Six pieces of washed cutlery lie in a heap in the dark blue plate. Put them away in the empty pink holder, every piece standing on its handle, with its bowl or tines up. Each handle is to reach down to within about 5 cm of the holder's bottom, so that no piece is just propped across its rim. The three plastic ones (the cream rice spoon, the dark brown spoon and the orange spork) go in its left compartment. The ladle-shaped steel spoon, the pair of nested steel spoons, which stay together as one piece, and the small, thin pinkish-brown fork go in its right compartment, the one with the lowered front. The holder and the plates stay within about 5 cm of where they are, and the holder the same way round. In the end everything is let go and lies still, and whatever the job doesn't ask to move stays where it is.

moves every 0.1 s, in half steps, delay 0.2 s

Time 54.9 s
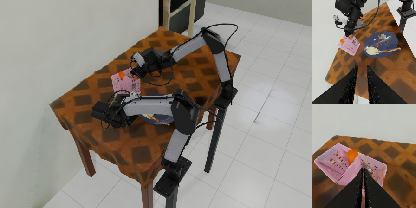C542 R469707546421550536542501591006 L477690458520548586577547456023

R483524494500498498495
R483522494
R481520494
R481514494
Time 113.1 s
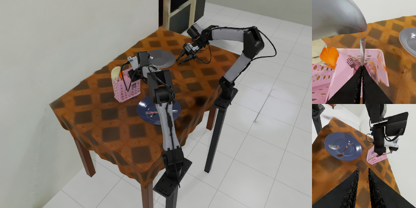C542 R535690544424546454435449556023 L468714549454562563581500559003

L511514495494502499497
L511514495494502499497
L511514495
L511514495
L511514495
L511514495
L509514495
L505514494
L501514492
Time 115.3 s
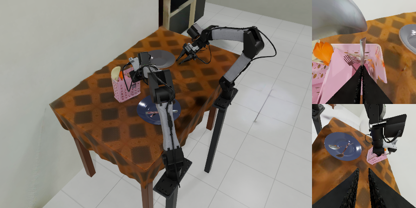C542 R535690544424546454435449556023 L470716549455564562581500558003

L498498500500498500521
L498498500500500500521
L498498500500500500515
hold
hold
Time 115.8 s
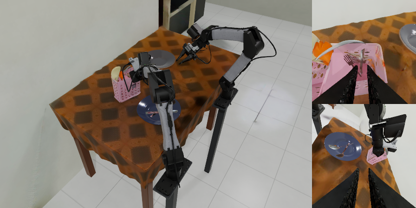C542 R535690544424546454435449556023 L470716549455564562581501558023

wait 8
L500496502
hold
L500496502
L500496502
L500496502
L500496502
L500496502
L500496502
L500496502
L500496502
L500496502
L500496502
L500496502
L500496502
L500496502
hold
L502496502502500500507
L504494502502500500507
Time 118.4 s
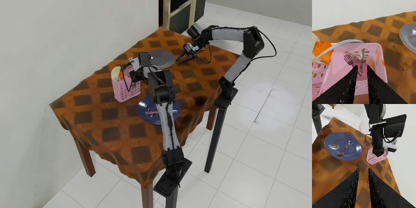C542 R535690544424546454435449556023 L470716549455564562581501558023

L504486500
L502476498504500500500
L507458491506500501500
L514444483508502503500
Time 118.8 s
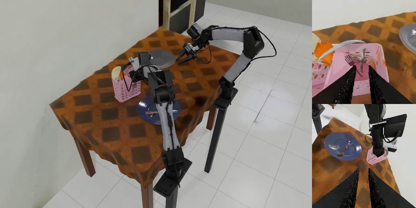C542 R535690544424546454435449556023 L470716549455564562581501558029

L523424468510504503500
L535406455512504503500
L542402448507510507500
L546410449503514510500
L544444446489522513500
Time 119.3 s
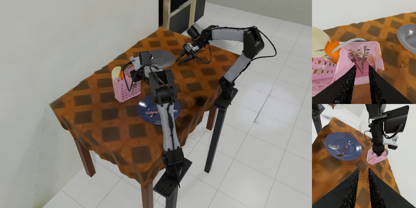C542 R535690544424546454435449556023 L472711545455563563582501557029

L542478446478526516500
L542500444468532519500
L544508442464534520500
L546506443463538522500
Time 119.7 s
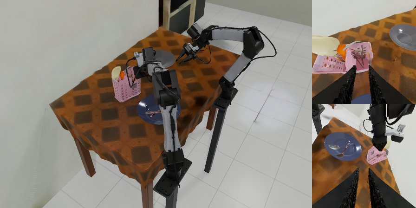C542 R535690544424546454435449556023 L477703540457563564586508549029

L548502443465540522500
L547500441465540522500
L547500441465542522500
L545502440466542520500
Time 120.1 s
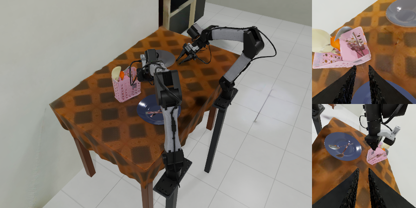C542 R535690544424546454435449556023 L483707534461571559592525531029

L545504438466542520500
L545506438466544519500
L545506436466544519500
L545506436466544519500
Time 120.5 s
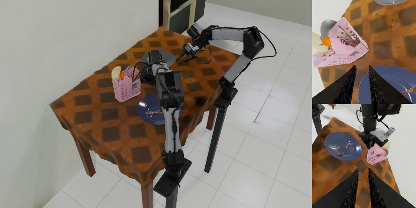C542 R535690544424546454435449556023 L487710529464576554593536510029

L545506436466544517500
L545508436466546517500
L543510434466546517500
L543510432464546514500
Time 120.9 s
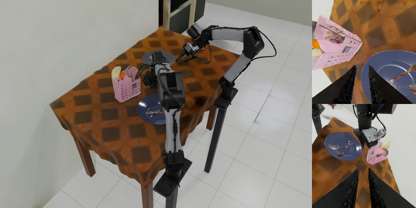C542 R535690544424546454435449556023 L494713522468583547587544481029

L543510432464548514500
L543510432466548513500
L544510428466548513500
L544510428467548511500
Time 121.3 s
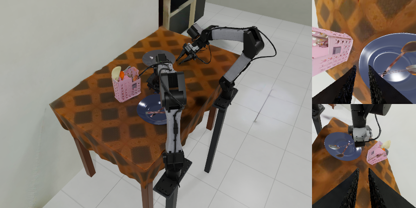C542 R535690544424546454435449556023 L499716517471587540578546458029

L544510428467548511500
L542510428465548510500
L542512426465548510500
L540512426465550508500
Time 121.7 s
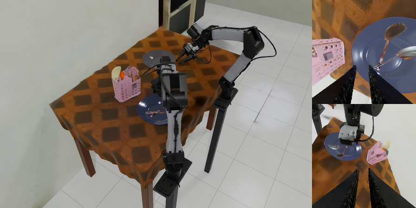C542 R535690544424546454435449556023 L506719510474591532561541432029

L540514422465550508500
L536516425463550506500
L534520429463550506500
L524528440465546504500
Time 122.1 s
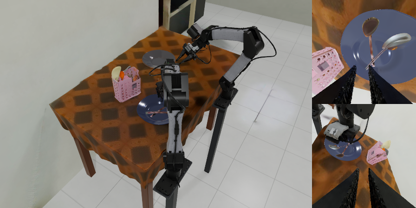C542 R535690544424546454435449556023 L511722505476594525543534416029

L518536448467542505500
L513540451468536503500
L511546455470530501500
L511548457470526501500
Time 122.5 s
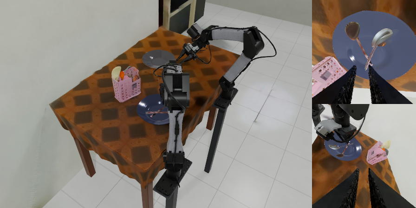C542 R535690544424546454435449556023 L515724501477595520520525405029

L508544459472522499500
L508542459474518499500
L508536461476514499500
L506534462478514500500
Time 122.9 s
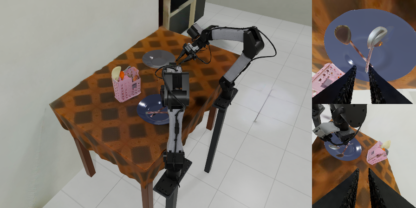C542 R535690544424546454435449556023 L515728501478596516509519402029

L506534462478514500500
L506528462480510498500
L508524465482506498500
L506520464484504498500
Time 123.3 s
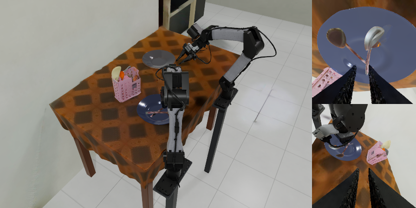C542 R535690544424546454435449556023 L515731500478597514502514401029

L506520464484504498500
L506518464484502498500
L506518464484502496500
L506518464484502496500
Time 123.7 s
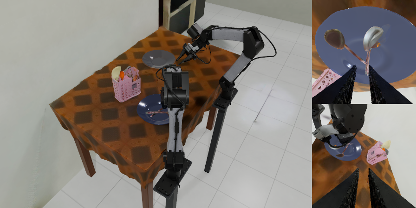C542 R535690544424546454435449556023 L515731500478597513501514401029

L506518464484502496500
L506518464484500498500
L506518464484500498500
L506518464484500498500
L504518464484500498500
L504518464486500499500
L506516464486500499500
L506516464486500499500
L504516464486500499500
L504516464486500499500
L506516464486500499500
L506516464486500499500
L504516464486500499500
L506516464486500499500
L506516464486500499500
L504516464486500499500
L504516464486500499500
L506516464486500499500
L504514480490500499500
L503510494496500500500
L505520488492502501500
L508528485490502501500
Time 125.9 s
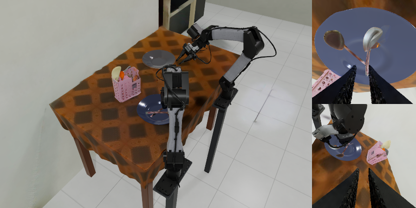C542 R535690544424546454435449556023 L515732500478597513500513401029

L508536477486502501500
L509540473484504500500
L507532473486502501500
L507532473486502501500
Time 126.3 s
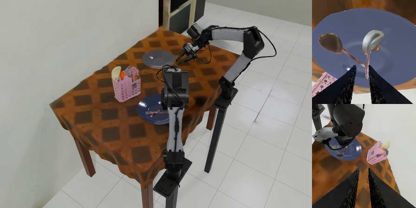C542 R535690544424546454435449556023 L516734500478597511499511401029

L505534474484502500500
L505534472484502500500
L505532476484502500500
L504526480488500501500
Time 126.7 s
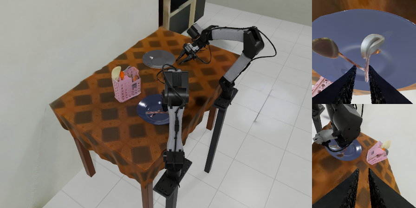C542 R535690544424546454435449556023 L516737500478597508499508400029

L504524482488500501500
L504524484488500501500
L503520486490500501500
L503514486490500501500
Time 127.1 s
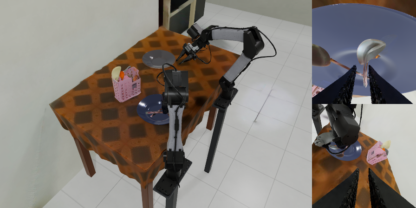C542 R535690544424546454435449556023 L516741499478597505499505400029

L504510484492500501500
L502506484492500501500
L502508480492500501500
L502508480492500501500
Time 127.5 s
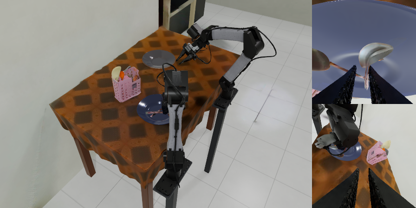C542 R535690544424546454435449556023 L516742500478597504499504400029

L502508480492500501500
L502508480492500501500
L502508480492500501500
L502508480492500501500
L500508480492500501500
L500508480492500501500
L498508480492500501500
L498508480492500501500
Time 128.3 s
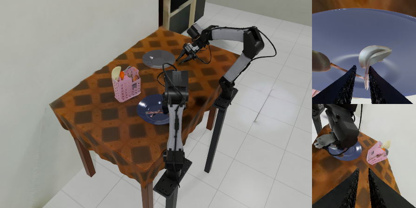C542 R535690544424546454435449556023 L517742500478598504498504400029

L498508480492500499500
L498508480492500499500
L498508480492500501500
L498508482492500501500
L498508480492500501500
L498508480492500501500
L498506480492500499500
L498506480492500499500
L498506480492500501500
L498506482492500501500
L498506480492500501500
L498506480492500501500
L498508480492500501470
L498508480492500499470
L498506482492500499489
L498506482494500499500
L498506482494500499500
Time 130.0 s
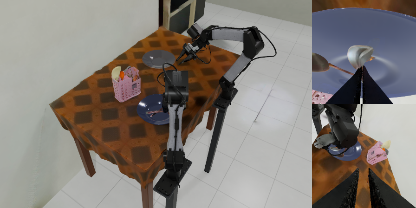C542 R535690544424546454435449556023 L517742500478597504498503400003

L498506482494500499500
L498506484494500499497
L498506482494500499497
L499496492500500500497
L502484502506500501497
L502466500510500499497
L500446500516500500497
L500422500522500498497
L501398506530500499497
L501382512536500498497
